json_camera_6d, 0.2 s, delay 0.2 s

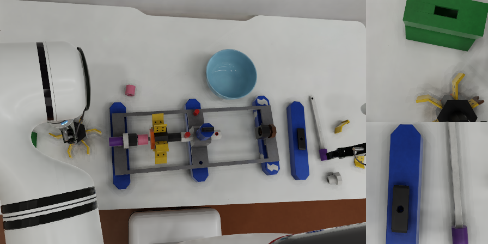R 442 95 919, -28 26 92, 95 -4 30, 35. L -271 14 774, -17 22 96, -23 -96 17, 39. Camera 892, 17 -23 -96
{"right": {"position": [0.442, 0.095, 0.919], "rotation": [-0.110, -0.965, 0.238, 0.954, -0.035, 0.299], "gripper": 0.035}, "left": {"position": [-0.271, 0.014, 0.774], "rotation": [-0.957, 0.191, -0.217, -0.231, -0.957, 0.173], "gripper": 0.039}}

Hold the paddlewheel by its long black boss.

{"right": {"position": [0.442, 0.095, 0.919], "rotation": [-0.111, -0.965, 0.237, 0.953, -0.036, 0.300], "gripper": 0.036}, "left": {"position": [-0.273, 0.019, 0.792], "rotation": [-0.958, 0.189, -0.216, -0.228, -0.958, 0.174], "gripper": 0.039}}
